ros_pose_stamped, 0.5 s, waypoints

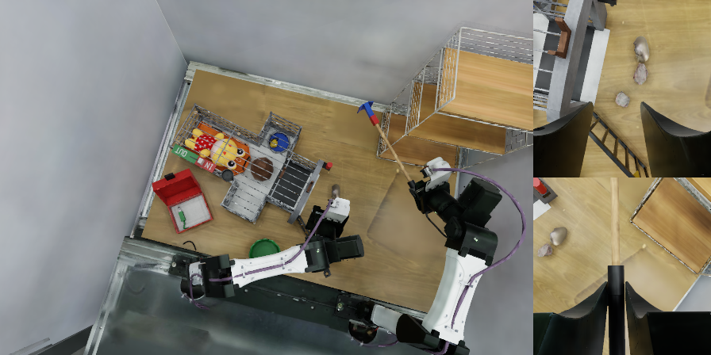R 403 -296 274, 61 37 -70, 62 -78 13, 18. L 282 -73 158, 78 -2 -62, -3 -100 -1, 54. Camera 172 93 1117, 19 4 -98, 23 -97 0
right_pose: {position: {x: 0.4032, y: -0.2963, z: 0.2736}, orientation: {x: -0.861, y: -0.328, z: -0.384, w: 0.069}}
right_gripper: {position: 0.0181}
left_pose: {position: {x: 0.2817, y: -0.0728, z: 0.1581}, orientation: {x: 0.900, y: -0.017, z: 0.436, w: 0.003}}
left_gripper: {position: 0.0543}

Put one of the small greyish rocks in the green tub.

right_pose: {position: {x: 0.4033, y: -0.2963, z: 0.2739}, orientation: {x: -0.861, y: -0.328, z: -0.383, w: 0.070}}
right_gripper: {position: 0.0000}
left_pose: {position: {x: 0.3941, y: -0.1263, z: 0.0859}, orientation: {x: 0.889, y: 0.045, z: 0.454, w: -0.033}}
left_gripper: {position: 0.0555}
